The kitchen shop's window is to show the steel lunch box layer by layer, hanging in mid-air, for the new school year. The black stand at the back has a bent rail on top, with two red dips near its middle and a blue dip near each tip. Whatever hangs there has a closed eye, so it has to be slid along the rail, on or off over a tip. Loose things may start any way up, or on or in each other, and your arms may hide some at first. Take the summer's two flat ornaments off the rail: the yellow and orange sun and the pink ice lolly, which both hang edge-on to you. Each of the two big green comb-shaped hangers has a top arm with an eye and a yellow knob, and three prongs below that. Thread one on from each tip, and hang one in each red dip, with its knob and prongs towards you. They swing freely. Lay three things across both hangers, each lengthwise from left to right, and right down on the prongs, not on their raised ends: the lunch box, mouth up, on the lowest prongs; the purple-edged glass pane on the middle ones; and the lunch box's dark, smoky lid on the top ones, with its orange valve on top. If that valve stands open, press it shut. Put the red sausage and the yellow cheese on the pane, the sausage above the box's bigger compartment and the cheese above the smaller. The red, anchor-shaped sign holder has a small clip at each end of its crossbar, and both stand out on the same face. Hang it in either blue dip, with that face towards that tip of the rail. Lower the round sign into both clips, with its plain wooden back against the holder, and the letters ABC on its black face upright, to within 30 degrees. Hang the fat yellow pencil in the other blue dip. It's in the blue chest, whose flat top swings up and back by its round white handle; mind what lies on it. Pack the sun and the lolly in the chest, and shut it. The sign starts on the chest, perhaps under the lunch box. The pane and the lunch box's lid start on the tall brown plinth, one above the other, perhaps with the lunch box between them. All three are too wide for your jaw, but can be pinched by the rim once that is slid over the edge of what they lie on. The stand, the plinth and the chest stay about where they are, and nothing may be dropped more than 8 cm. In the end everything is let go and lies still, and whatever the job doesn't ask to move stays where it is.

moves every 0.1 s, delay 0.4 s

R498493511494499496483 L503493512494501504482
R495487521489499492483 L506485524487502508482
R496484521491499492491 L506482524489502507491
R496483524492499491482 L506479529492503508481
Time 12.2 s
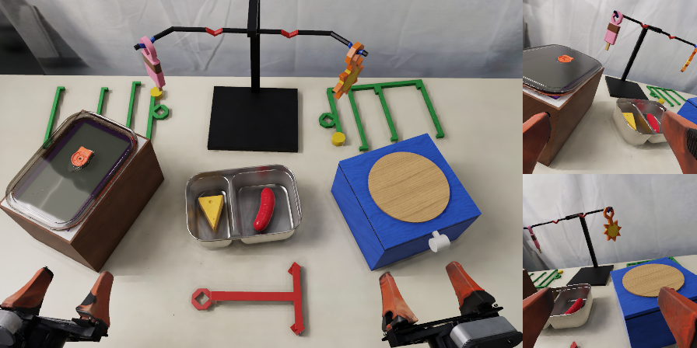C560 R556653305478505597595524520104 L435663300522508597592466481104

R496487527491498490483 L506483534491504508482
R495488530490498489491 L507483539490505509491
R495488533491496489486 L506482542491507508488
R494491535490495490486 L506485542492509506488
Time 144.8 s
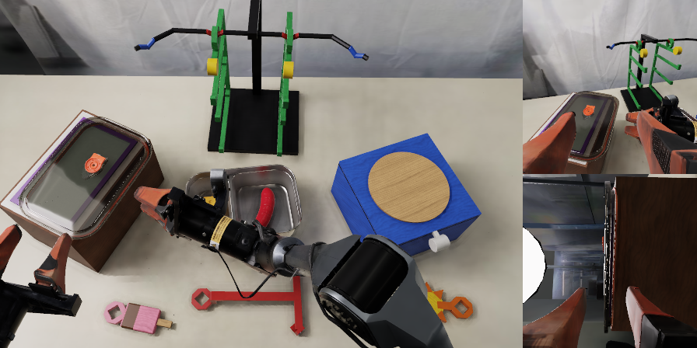C560 R450669341409501541500600498041 L432634304520512597598501480058

R484503505499497497500
R485505505499498497500
R486505505
R485504505498500498500
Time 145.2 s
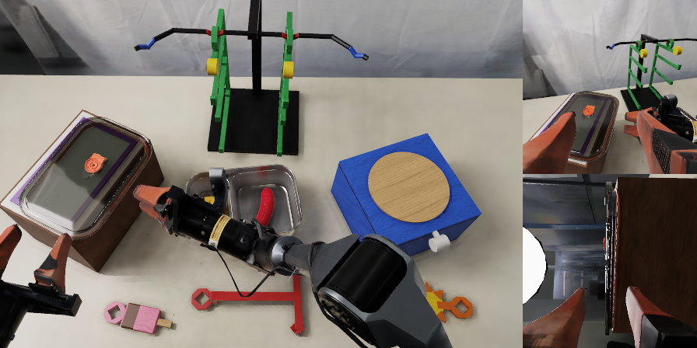C560 R449669342409500541500600498041 L432634304520512597598501480058

R487504502
R488504500
R489505499
R490504500
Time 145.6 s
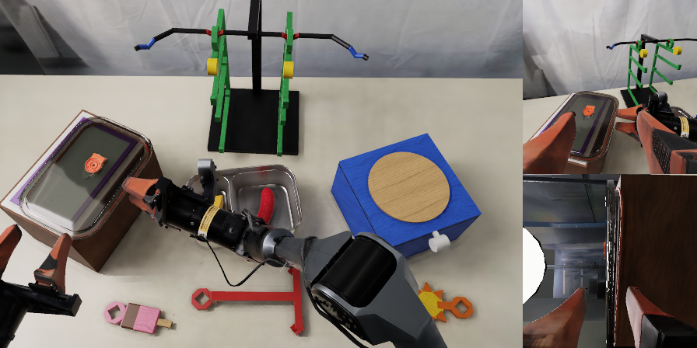C560 R444669345408501540500600498041 L432634304520512597598501480058

R490504499
R493504498
R495504497
R497503495500499499460
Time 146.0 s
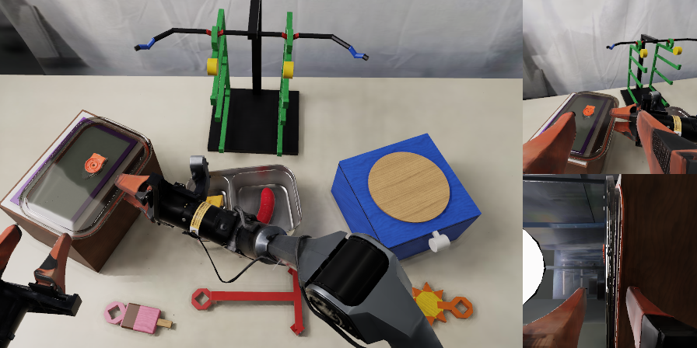C560 R441669346408501540500600497041 L432634304520512597598501480058

R497501494501498499460
R497500494501498499474
R497500495501499499486
R497500495501499499486
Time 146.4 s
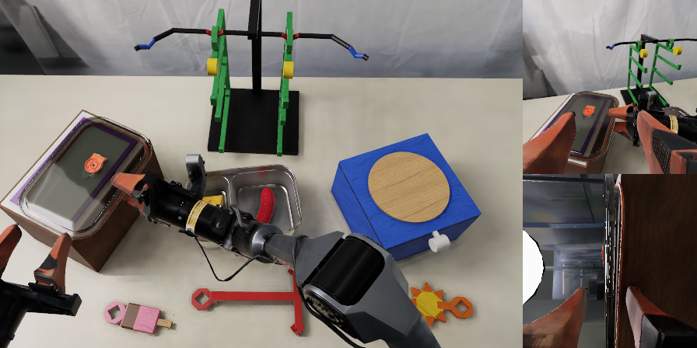C560 R439669347408502540500600497033 L432634304520512597598501480058

R497500495501499499486
R497501495
R497501495
R497500495
R498500496
R499500497
R499500497
hold
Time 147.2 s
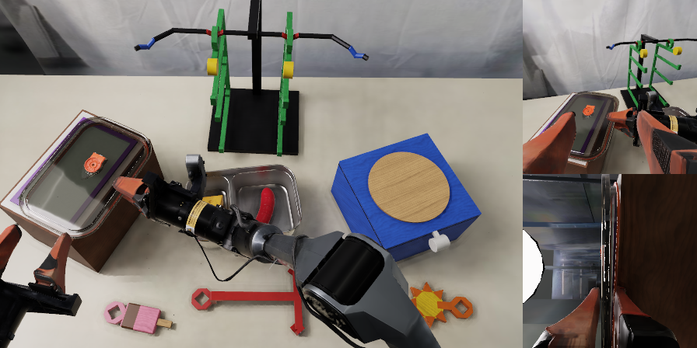C560 R439669347408502540501600498014 L432634304520512597598501480058

hold
hold
R501486499 L498507513493498504484
R501472498 L497515527486496508484
R501473499 L496513523488497507491
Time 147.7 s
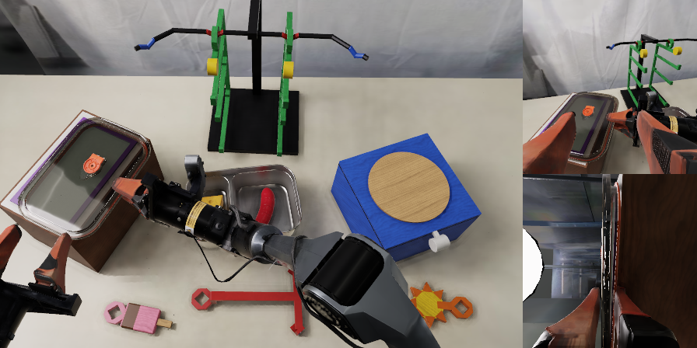C560 R439669346408502539501600498014 L432634304520512597598501480058

R510473497501503502490 L492516525486496507480
R521475497501507504490 L489518528483495508481
R519480499501507504490 L492514521486496506491
R525482499502510504490 L490515522485496505483
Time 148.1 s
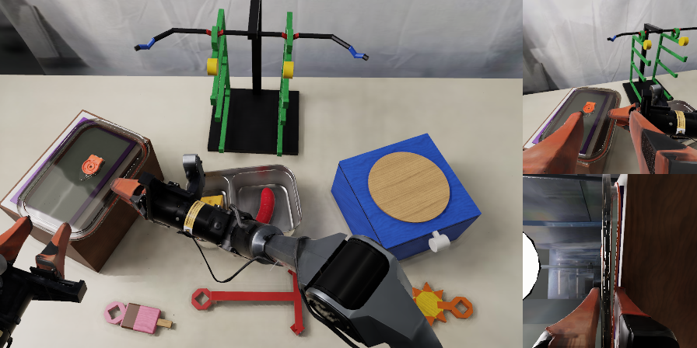C560 R438666345408505539504600497014 L432636310517523596598504482042

R532481497502512504490 L486517526483495504483
R526481498502510504490 L488514520486496504492
R530480498502511505490 L487515520485498503493
R535479496502513505490 L485516522483498502494
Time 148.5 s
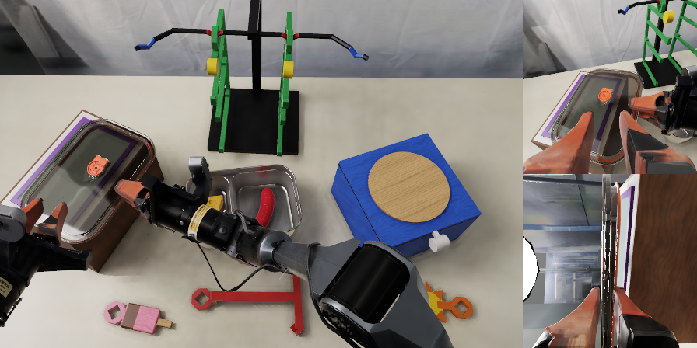C560 R443664342410507543506600496014 L430640316511538592599509485020

R531480496503511505490 L487514519485498502500
R533479497503512505490 L487515520485499501500
R538478496503512504490 L484517522483500500500
R536479496503512504490 L484515521484501500500
